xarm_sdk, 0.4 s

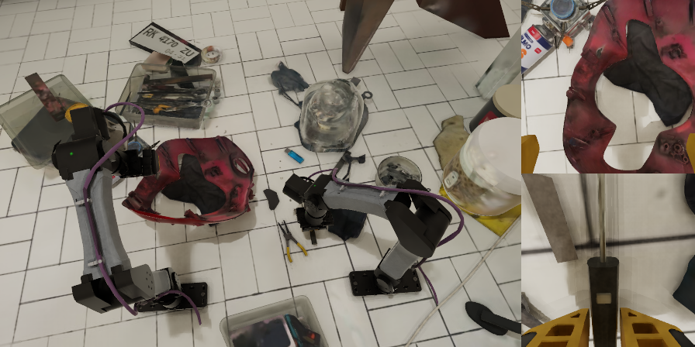R 178 -119 36, -2 -2 -100, 3 -100 2, 15. L 274 359 310, 46 1 -89, 3 -100 0, 93. Camera -164 49 984, 50 -2 -87, -7 -100 -2
right.set_servo_cartesian([177.6, -118.9, 35.7, 178.8, 1.1, 1.8])
right.set_gripper_position(142)
left.set_servo_cartesian([274.0, 359.2, 309.9, 179.9, -27.7, 1.9])
left.set_gripper_position(850)

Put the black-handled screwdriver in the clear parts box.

right.set_servo_cartesian([124.2, -103.0, 107.9, 179.3, 0.7, 10.2])
right.set_gripper_position(85)
